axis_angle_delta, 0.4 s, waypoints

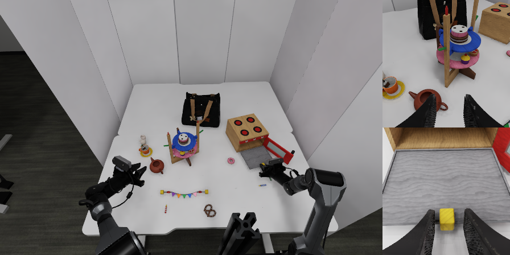R 439 -311 40, 83 24 -51, 27 -96 -1, 29. L 303 305 255, 77 -46 -44, -51 -86 -1, 27. Camera -129 78 961, 68 1 -73, 0 -100 -2

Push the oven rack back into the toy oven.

right position: 0.4 0.3 0.3; rotation: -0.11 -0.70 0.70 1.0; gripper: 0.4
left position: 0.0 0.0 0.0; rotation: 0.77 -0.35 0.53 0.1; gripper: 2.7
